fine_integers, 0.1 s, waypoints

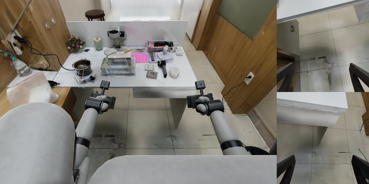R 584 -278 68, 75 -12 -65, 0 -98 18, 86. L 584 257 67, 71 2 -70, -14 -97 -18, 85. Base. Camera 62 58 679, 69 1 -72, 0 -100 -1
58406,-27819,6795,27124,1098,12267,8592,58404,25700,6671,-27841,3057,-11675,8495,0,0,0

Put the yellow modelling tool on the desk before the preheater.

54406,-27822,7795,27048,-21,12732,6793,58411,17700,10671,-28808,7472,-11602,6679,0,0,-9
